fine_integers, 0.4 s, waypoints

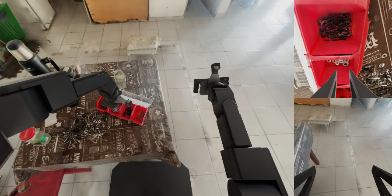R 612 -267 188, 83 -8 -55, -2 -99 13, 99. L 538 199 65, -2 2 -100, -94 35 2, 21. Base. Camera 219 25 704, 50 0 -87, 0 -100 0
61200,-26692,18844,26630,705,14234,9892,53811,19930,6477,17878,-25810,-406,2119,0,0,0

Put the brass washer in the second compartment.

61198,-26694,18838,26636,704,14223,9892,48480,24269,8377,18316,-25864,29,2320,0,0,0
